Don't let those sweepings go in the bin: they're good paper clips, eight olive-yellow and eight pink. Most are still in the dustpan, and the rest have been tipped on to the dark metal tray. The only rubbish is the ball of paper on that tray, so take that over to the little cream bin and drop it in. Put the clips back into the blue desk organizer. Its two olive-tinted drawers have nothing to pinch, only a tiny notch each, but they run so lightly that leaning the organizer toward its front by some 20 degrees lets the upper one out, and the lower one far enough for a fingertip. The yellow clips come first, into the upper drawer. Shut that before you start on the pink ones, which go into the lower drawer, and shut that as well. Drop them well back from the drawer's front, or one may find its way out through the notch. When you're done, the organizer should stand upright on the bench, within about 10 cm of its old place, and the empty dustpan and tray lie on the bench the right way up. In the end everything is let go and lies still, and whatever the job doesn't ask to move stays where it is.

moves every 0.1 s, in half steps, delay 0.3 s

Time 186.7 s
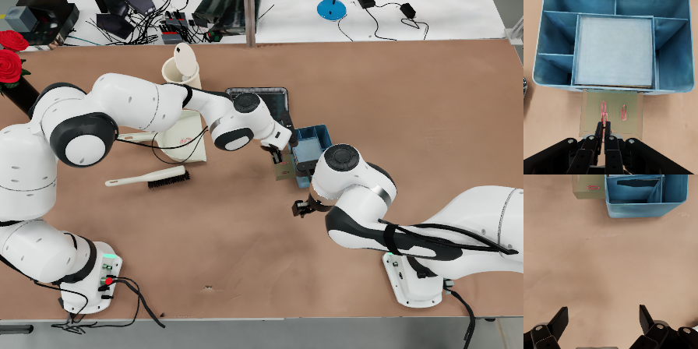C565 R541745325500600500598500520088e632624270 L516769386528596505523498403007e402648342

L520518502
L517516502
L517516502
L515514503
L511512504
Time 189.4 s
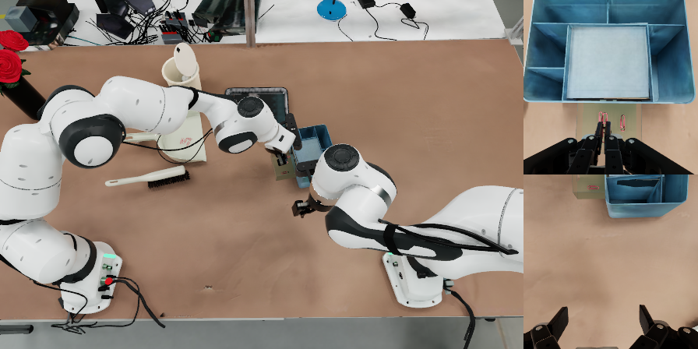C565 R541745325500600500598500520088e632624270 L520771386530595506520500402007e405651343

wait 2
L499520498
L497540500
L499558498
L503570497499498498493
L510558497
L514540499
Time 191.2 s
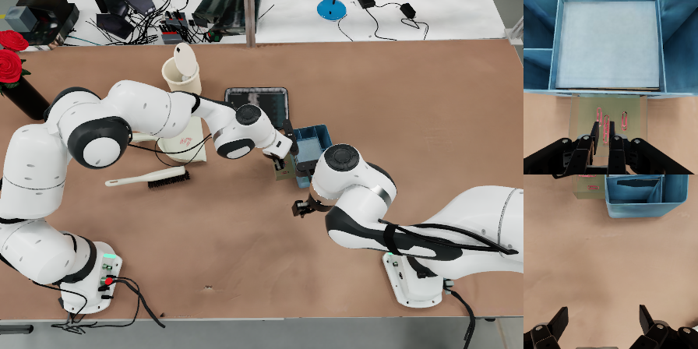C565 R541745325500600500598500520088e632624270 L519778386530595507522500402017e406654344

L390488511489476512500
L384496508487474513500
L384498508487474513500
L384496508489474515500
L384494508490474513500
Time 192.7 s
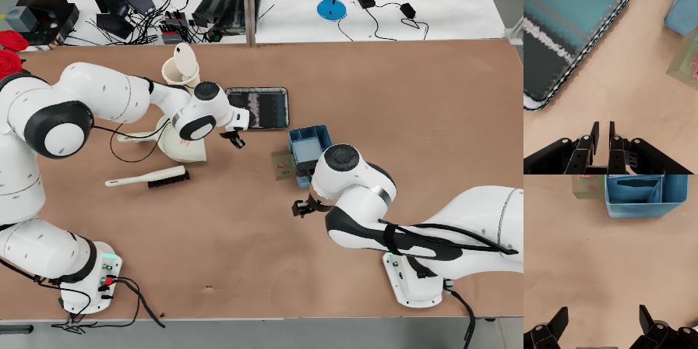C565 R541745325500600500598500520088e632624270 L475776403515599507563496422017e390640342

L396494503489474512500
L396494503489474512500
L398494502488474510500
L399494500488474510500
L400494502488474510500
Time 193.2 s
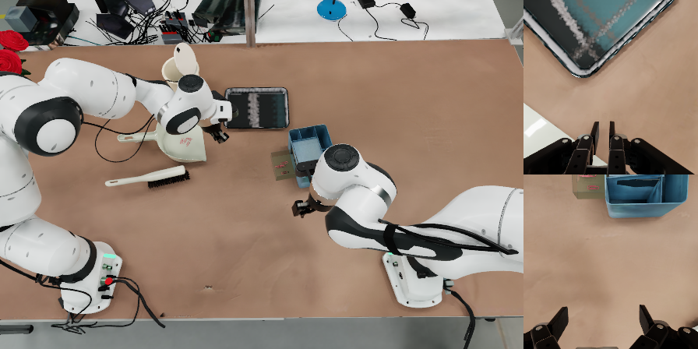C565 R541745325500600500598500520088e632624270 L457778409508600506576498435017e386638341

L405498501488474510500
L415500498488476507500
L436500491489482506500
L447504486491490505500
L458506483491494502500
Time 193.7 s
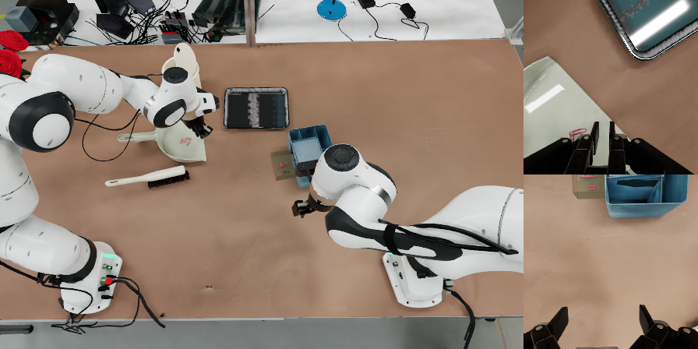C565 R541745325500600500598500520088e632624270 L439779414502600503586500448017e382636342

L463508484491498502500
L473506483493500501500
L477508485494502499500
L482510484494502499500
L481512487494504499500
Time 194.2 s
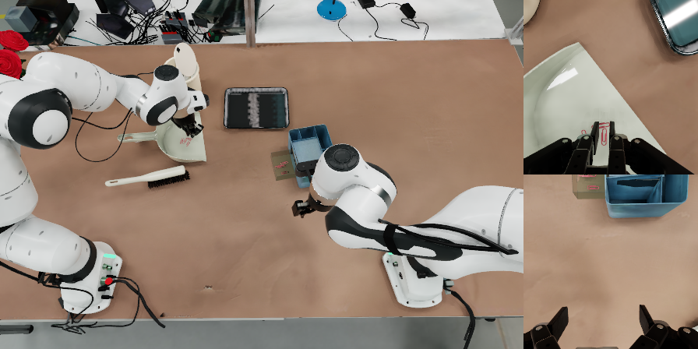C565 R541745325500600500598500520088e632624270 L431781416499600501589501455017e380636343

L483512488496504498500
L482514491496504498500
L484516493496504498500
L489514493497506497500
L495510494497506497500
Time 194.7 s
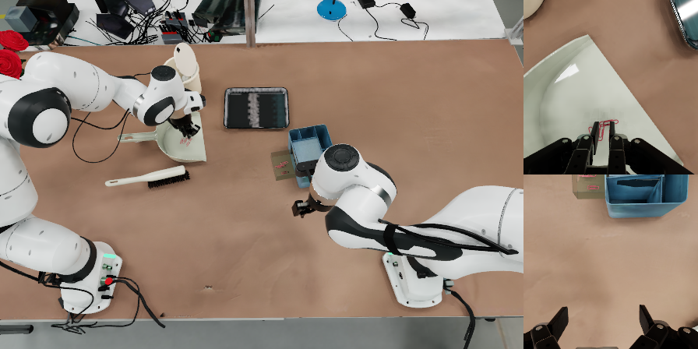C565 R541745325500600500598500520088e632624270 L427783416498600500590501456017e379637343

L498508491497506497500
L500504490497506497500
L501504492497506497500
L501504492497506497500
L501504492
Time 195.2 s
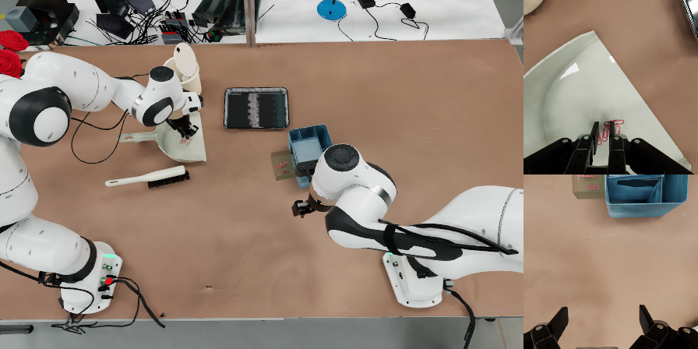C565 R541745325500600500598500520088e632624270 L426784416498600499590501456017e379637344

L502502493
L505502493
L506500495
L505500496
hold
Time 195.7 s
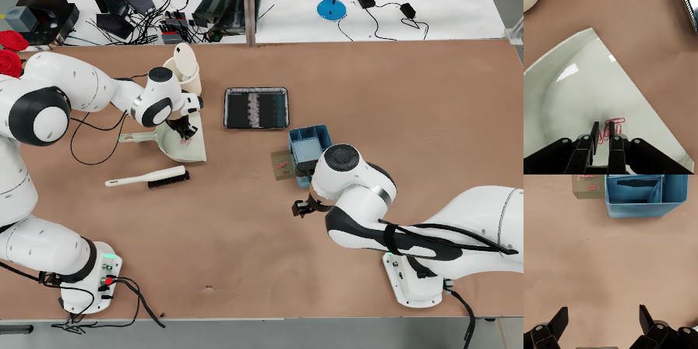C565 R541745325500600500598500520088e632624270 L425785416499600499589500454017e378637344

hold
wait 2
L499502498500506500500
L497506497500514500500
L497508497500512500500
L497510497501508502500
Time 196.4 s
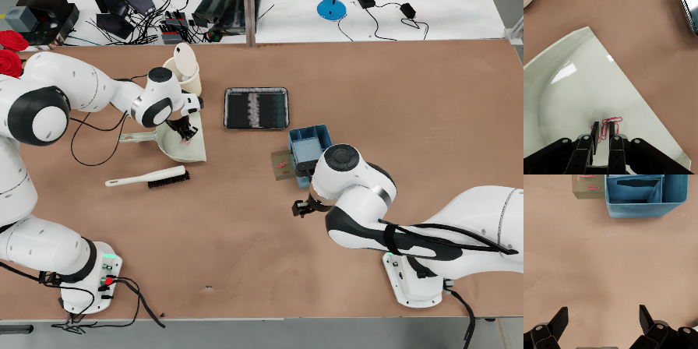C565 R541745325500600500598500520088e632624270 L426785415500600498589499454017e378637344

L497510500
L498510501
L498510501
L497510503
L497512503
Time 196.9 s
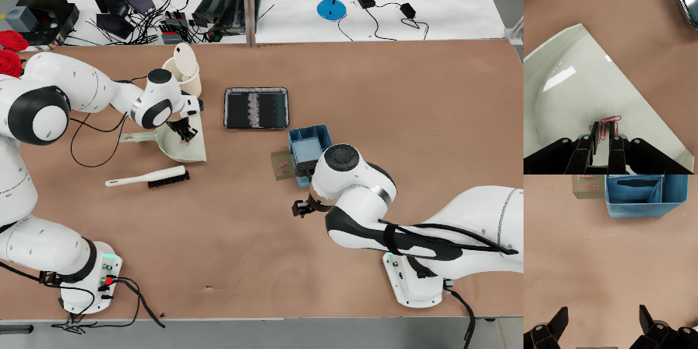C565 R541745325500600500598500520088e632624270 L425786414500600498586499450017e378637345

L496512501
L496512501
L496512501
L496512501
L496512501
L496512501500502503483
L494510499500500503483
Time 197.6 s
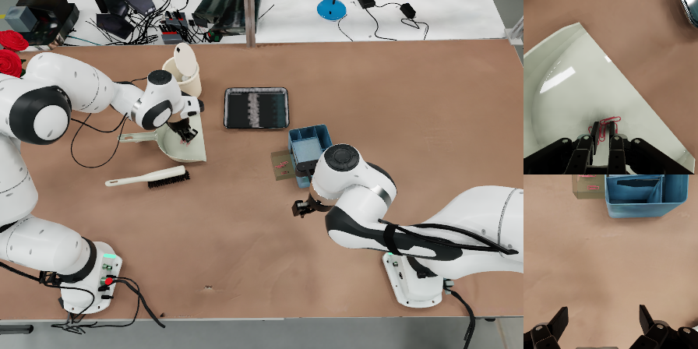C565 R541745325500600500598500520088e632624270 L426787414501600498586499449017e378638345

L494510499500500503486
L494510499500500503493
L494490499500500503493
L496470501498500501493
L497448503
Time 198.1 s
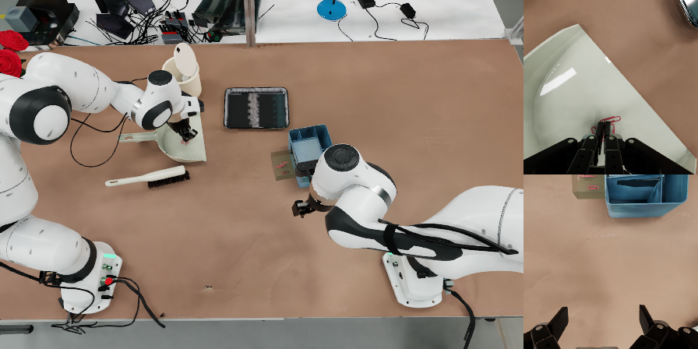C565 R541745325500600500598500520088e632624270 L426787414500600499586499448006e378638345

L497428503
L496432501
L495444497
L494462492
L494474489
L495482491
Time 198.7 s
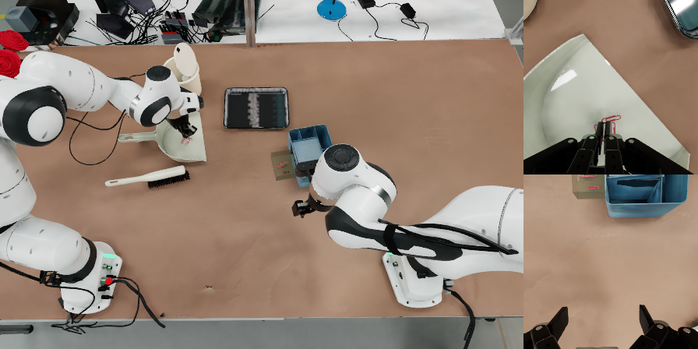C565 R541745325500600500598500520088e632624270 L426782416501600500585499448006e377636343

L495488494
L497494497
hold
hold
hold
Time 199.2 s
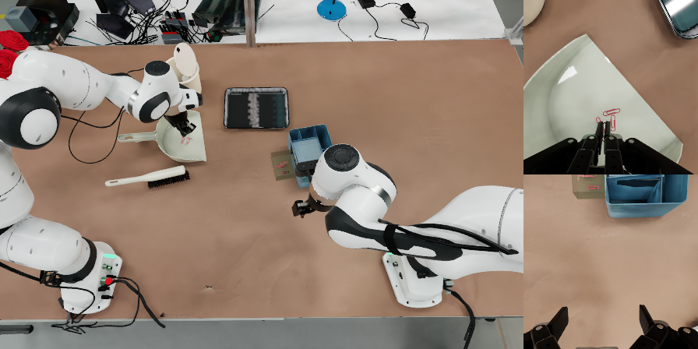C565 R541745325500600500598500520088e632624270 L425778415500600498586499448006e376634340

hold
L516486494
L534470490502504499493
L555460485503508497493
L571454483505512496493
L580462481505516496493
L584474480506518495493
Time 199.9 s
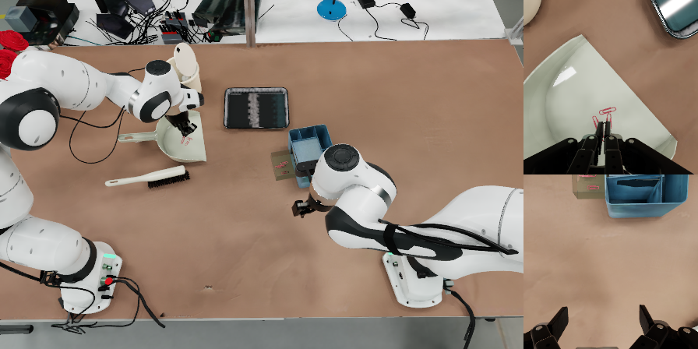C565 R541745325500600500598500520088e632624270 L428776414500600498585499447006e377633339

L587486480506520495493
L590496483506522495493
L595500489506522492493
L599502494508522491493
L602508498510522490493
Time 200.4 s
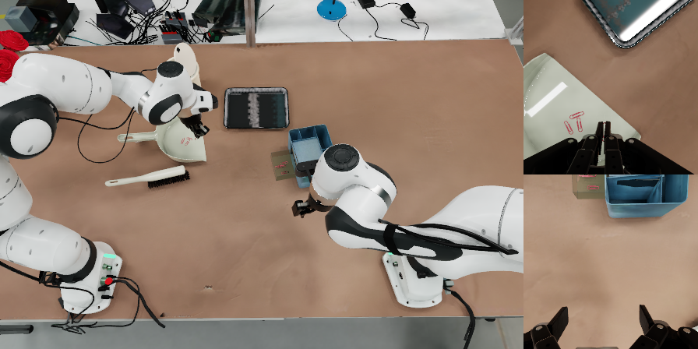C565 R541745325500600500598500520088e632624270 L442770408503600500579498438006e379631336

L604512500510522490493
L607516500510524490493
L607518500510524490493
L608518502510524490493
L608518502510524490493
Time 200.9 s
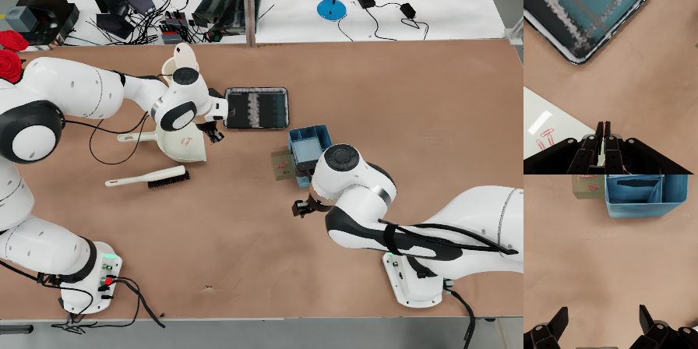C565 R541745325500600500598500520088e632624270 L458768402508600502569496428006e382632335

L611518502510524490493
L612516501510524490493
L612516501510522490493
L611518499510522490493
L612518498508522488493
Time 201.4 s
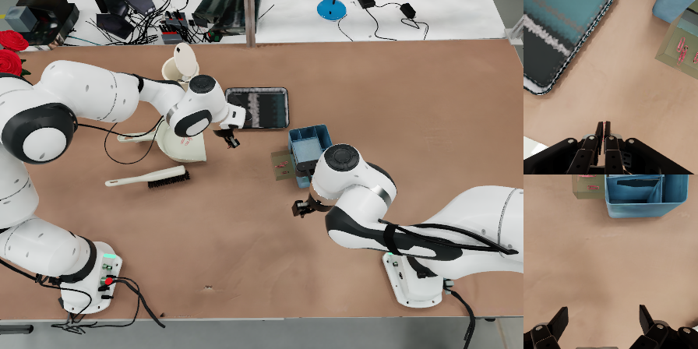C565 R541745325500600500598500520088e632624270 L474769398513599504557496418006e387635337

L612520498510524487493
L614520499510524487493
L612520498508522488493
L614520497508522488493
L612520498508522488493
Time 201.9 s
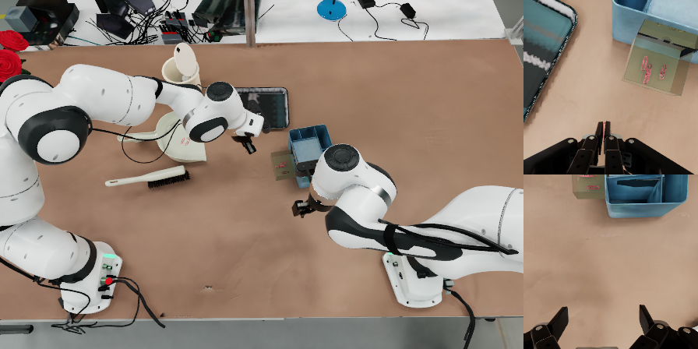C565 R541745325500600500598500520088e632624270 L491768393519598505544496410006e393639339

L589520504508516491493
L580520506508514491493
L572520508506512492493
L569518508506512492493
L564518509506510492493
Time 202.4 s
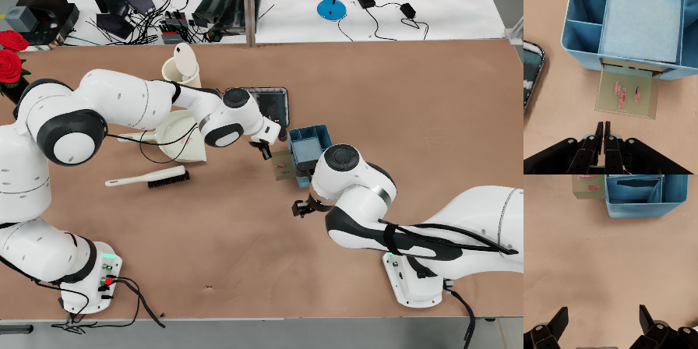C565 R541745325500600500598500520088e632624270 L506769389524597505532497405006e398644341

L559520508505510493493
L552520509505508493493
L547520510505506493493
L545520510506506495493
L545518510506506495493
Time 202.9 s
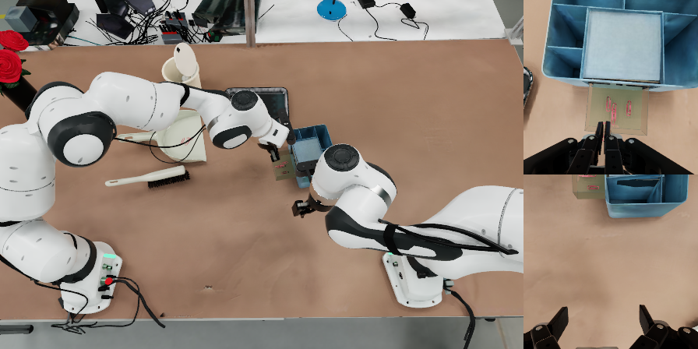C565 R541745325500600500598500520088e632624270 L514769388527596505525498403006e402648342

L543518508506504495493
L539518509503504495493
L532518510
L527520514
L523520515
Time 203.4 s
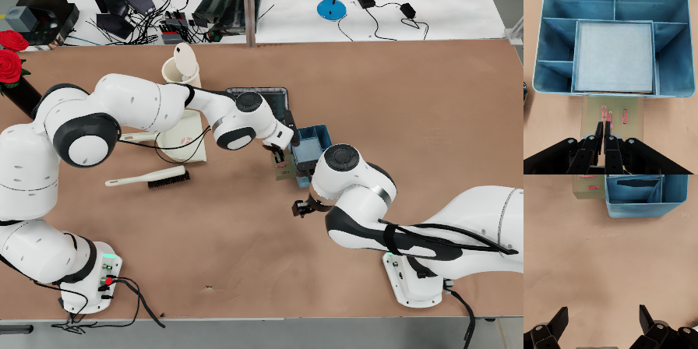C565 R541745325500600500598500520088e632624270 L518769387528596505522499402006e403649343

L521518513
L520518512
L519516510
L515512509
L509506505
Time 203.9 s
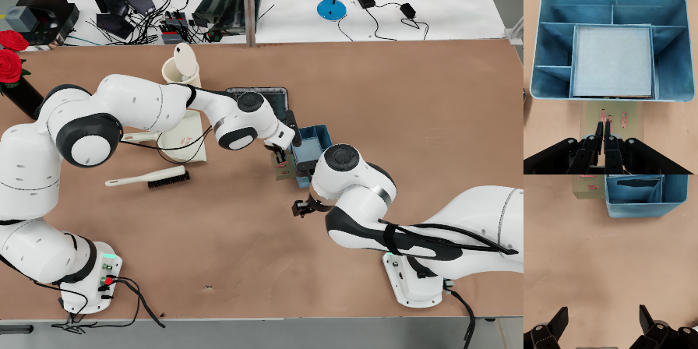C565 R541745325500600500598500520088e632624270 L519769387529596505521499402006e404651343

L504502505
hold
L497496503
L496496501
L494498499
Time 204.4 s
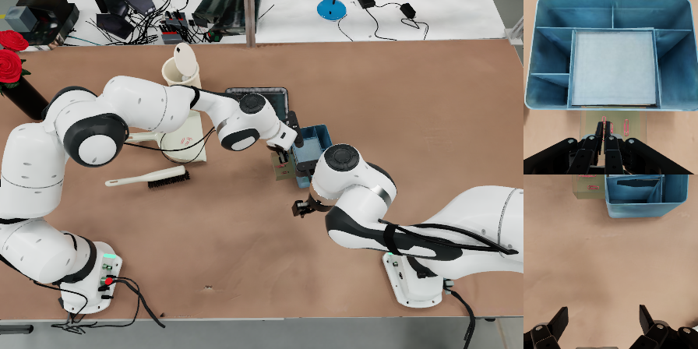C565 R541745325500600500598500520088e632624270 L522772388530595505520499402006e405654345

L494498499
L494498499
L494496499
L494496499
L494496499
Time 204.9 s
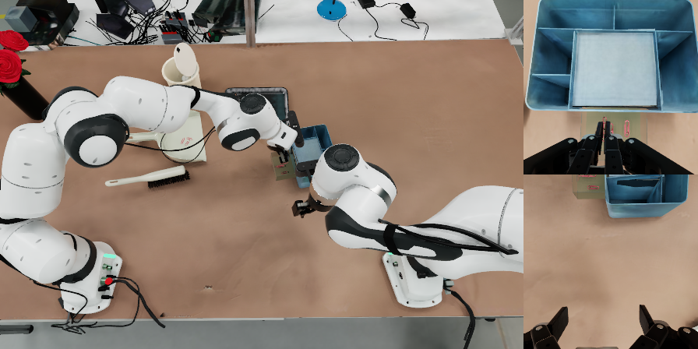C565 R541745325500600500598500520088e632624270 L522772388530595506521499402006e406654345

L496496498
L496496498
L495498497
L495500497
L495502497
L495502497
L495502497
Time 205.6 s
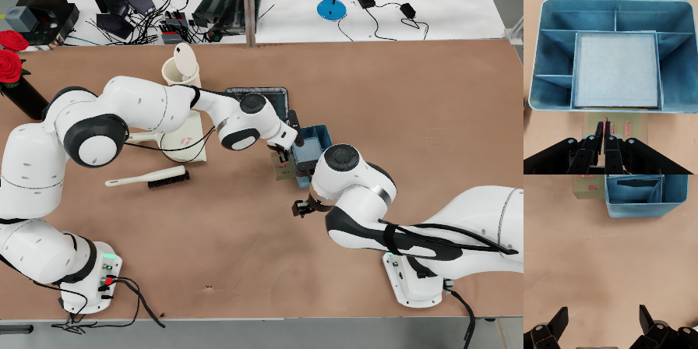C565 R541745325500600500598500520088e632624270 L522771389530595506521499402006e406653344

hold
hold
hold
hold
hold
L501520502
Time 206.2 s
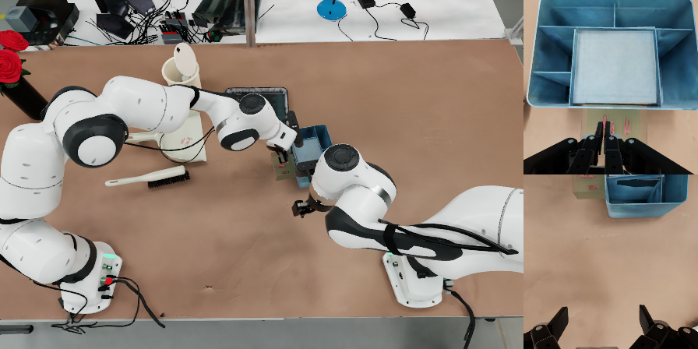C565 R541745325500600500598500520088e632624270 L521771388530595506521500402006e405653344

L501538502
L503556500
L507570499
L513558500
L516542500
L517522502500500497514
L518512506500500497507
L518508506500500497507
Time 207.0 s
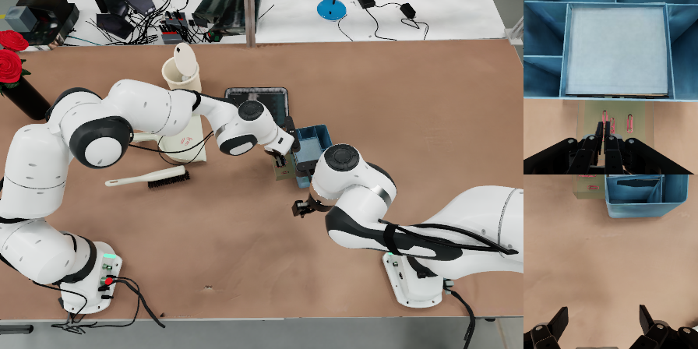C565 R541745325500600500598500520088e632624270 L519779388529596506521500402006e407655345

L517508504
L514482504
L511454504
L485442507498494501524
L458436506497488505524
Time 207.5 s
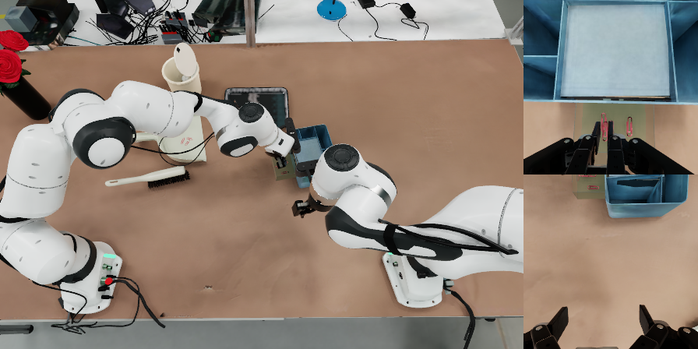C565 R541745325500600500598500520088e632624270 L520780388530595506521500402013e407656345

L423454507492480509521
L396472506489476512511
L378488503487472513500
L371496501486470514500
L369498499489470515500
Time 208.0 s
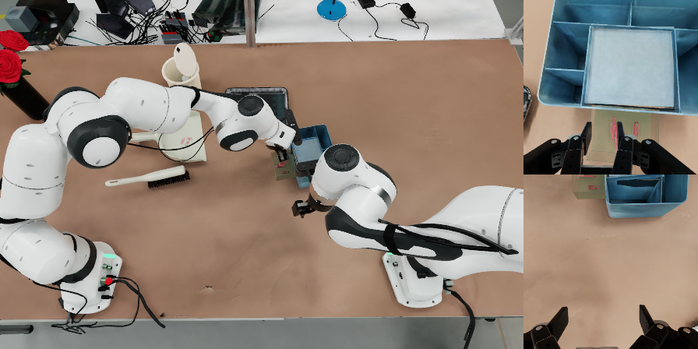C565 R541745325500600500598500520088e632624270 L520773392530595509527501404037e406653344

L371496498489470515500
L372494496489470515500
L374492495489470512500
L374492495489470512500
L374492495489470512500
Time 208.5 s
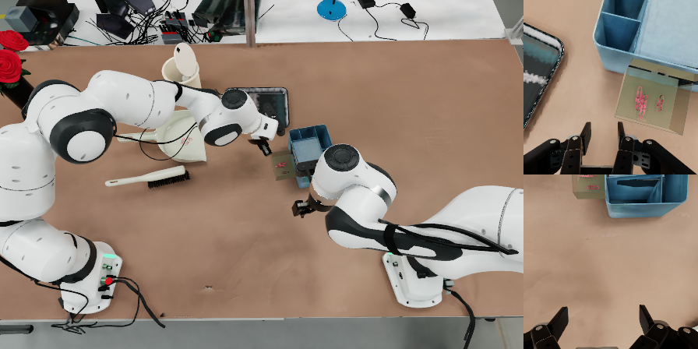C565 R541745325500600500598500520088e632624270 L502774397524597509545498410038e399647344

L374494495489470512500
L376494494489468512500
L377494493487468513500
L379494491487470513500
L380492490487470513500
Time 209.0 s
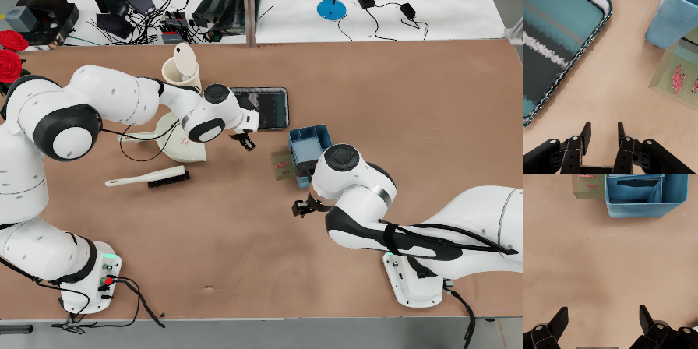C565 R541745325500600500598500520088e632624270 L484776402517598509561496421038e394642342

L381492492489470512500
L380492490489470512500
L382494489488470510500
L382494489486470511500
L383494488486470511500
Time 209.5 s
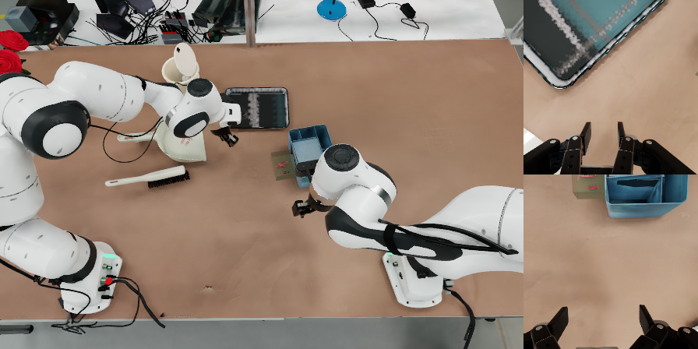C565 R541745325500600500598500520088e632624270 L466777406511599507575497434038e389639341

L386494488486470511500
L389494488488470510500
L392496486488470510500
L401500484486472509500
L422498478488478507500
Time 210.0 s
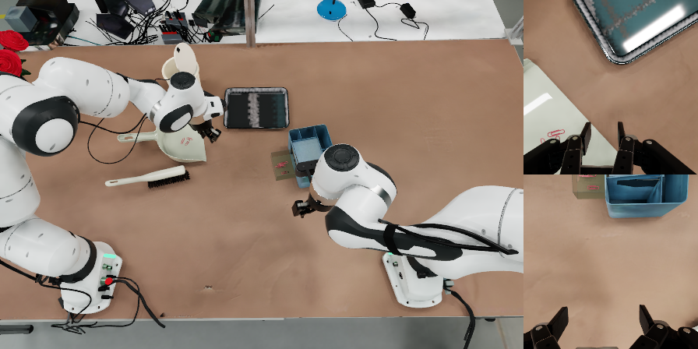C565 R541745325500600500598500520088e632624270 L447779411504600504587498450038e384636341

L436502475491486505500
L447504474493494504500
L453506471493498501500
L463502474493498501500
L468504477
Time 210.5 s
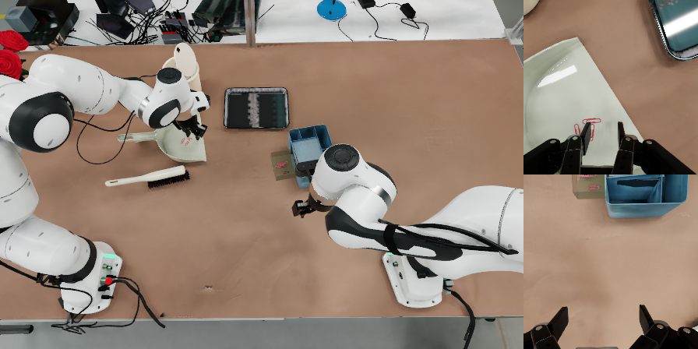C565 R541745325500600500598500520088e632624270 L433781414500600502593501463038e382636341

L472504479
L474506478
L475508479
L476510481496504498500
L476512484497506497500
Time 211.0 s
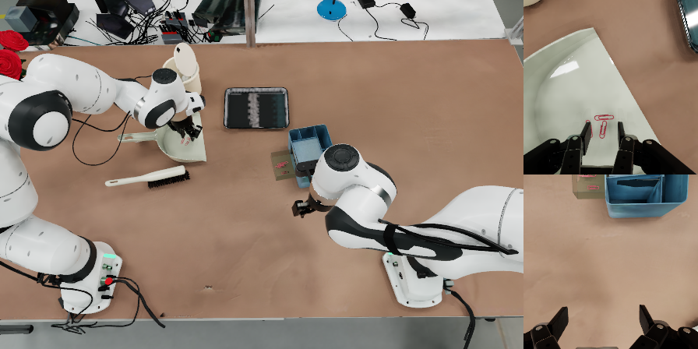C565 R541745325500600500598500520088e632624270 L428783414499600500594501466038e380636342

L480510483497506497500
L485510482496506498500
L489506480496504498500
L490504482496504498500
L492504484
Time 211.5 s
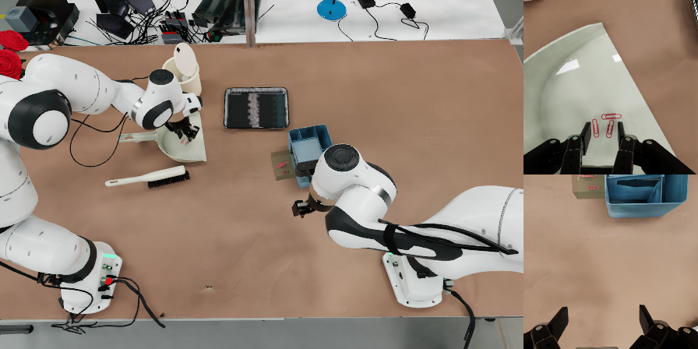C565 R541745325500600500598500520088e632624270 L425784414498600500594501466038e380636342

L492504484
L493502482
L497500487
L502496490
L505494493
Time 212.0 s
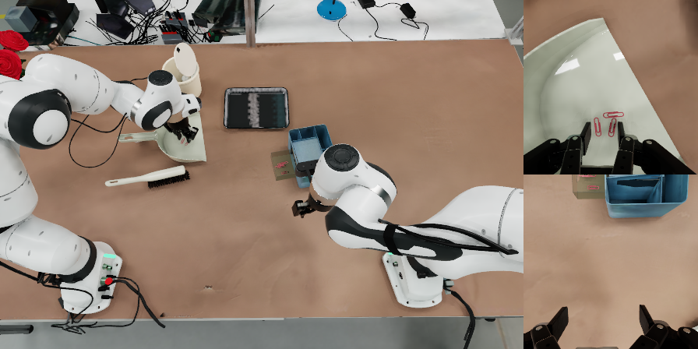C565 R541745325500600500598500520088e632624270 L424785413498600499594501465038e380636342

L505492496
L500492497
L499494498
L497496500
hold
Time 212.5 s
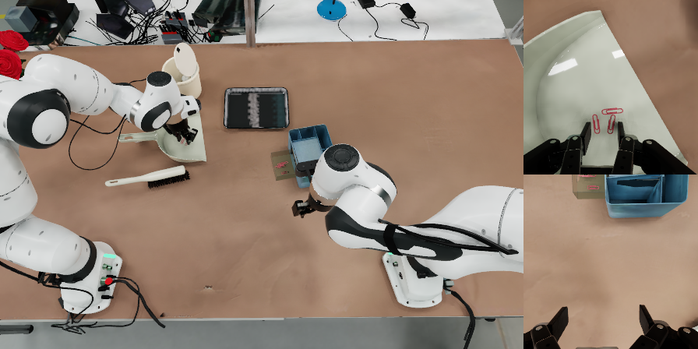C565 R541745325500600500598500520088e632624270 L424785412499600498593500464038e379636342

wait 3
L499504498
L497508500
L497512500
L498512501
L500514503
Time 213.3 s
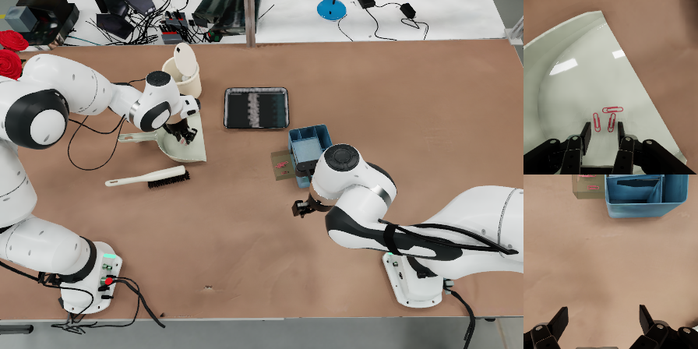C565 R541745325500600500598500520088e632624270 L424785411499600498594500465038e379635342

L501516504
L501518504
L502520506
L501522507
L501524507
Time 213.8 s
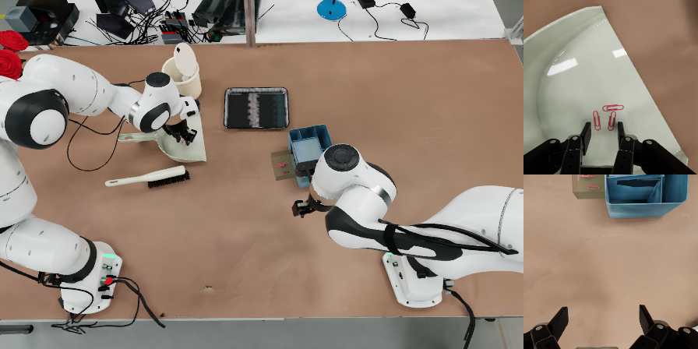C565 R541745325500600500598500520088e632624270 L424785410499600498594500465038e379635342

L501522507
L501520507
L501518507
L499516508
L499514508501500502462
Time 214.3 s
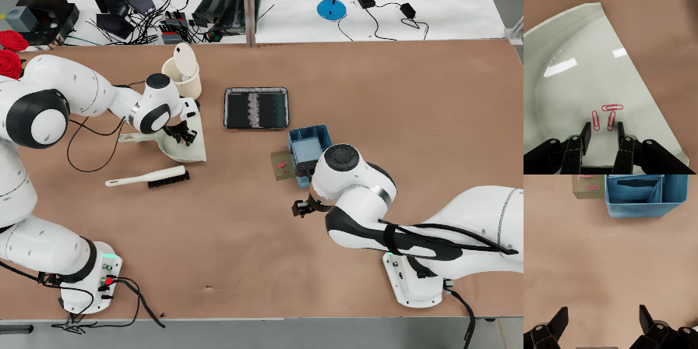C565 R541745325500600500598500520088e632624270 L424786410500600498593500465038e379636342

L499510508501500502462
L501506507501502502466
L503506503501502502476
L504508502501502502486
L504508502501502502486
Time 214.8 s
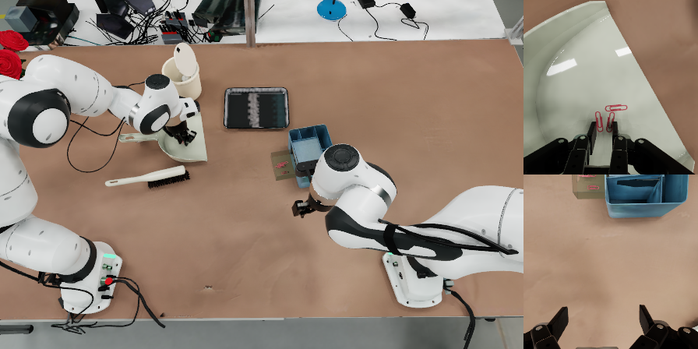C565 R541745325500600500598500520088e632624270 L423787411500600498594499465019e379636343

L504486502501502502486
L504464502
L505444503
L505424503
L502432499
L499448493
L497466490
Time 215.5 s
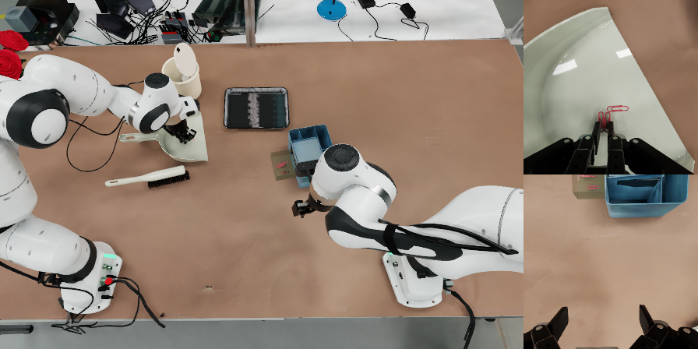C565 R541745325500600500598500520088e632624270 L424785412500600500594500465014e379635342

L496480485494500502490
L497484484493500501490
L498484488
L498486494
L497490497
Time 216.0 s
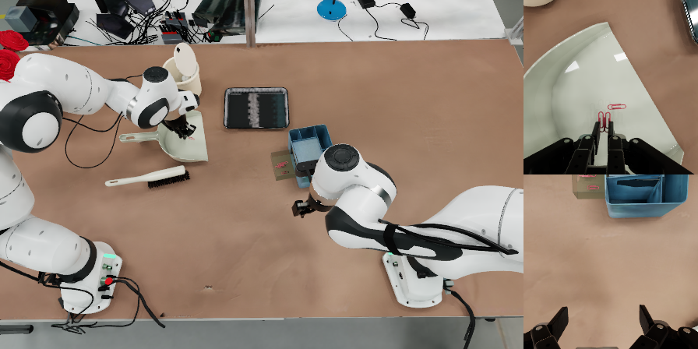C565 R541745325500600500598500520088e632624270 L424779413500600500593500464014e378633338

L497496500
hold
hold
L502504499
L502504499
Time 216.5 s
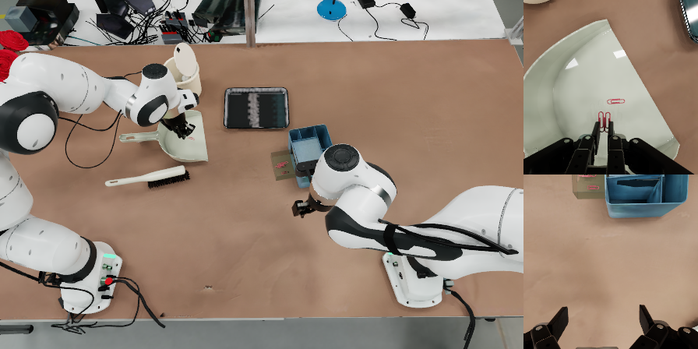C565 R541745325500600500598500520088e632624270 L424777412500600499593500464014e377632337

L502504499
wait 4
L517488496502502499490
L536472491502506499490
L558462486503512497490
L573454481505516496490
L580460478505520496490
L585470477506524495490
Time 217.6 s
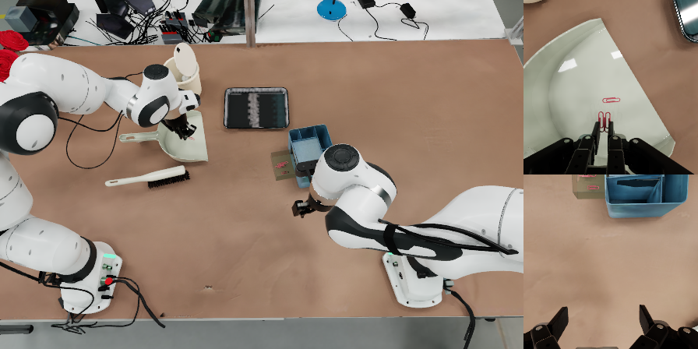C565 R541745325500600500598500520088e632624270 L427776410500600498593499462014e377631337

L585482477506526495490
L587490480506528495490
L590494483508528494490
L594498488509528492490
L596502491511528491490
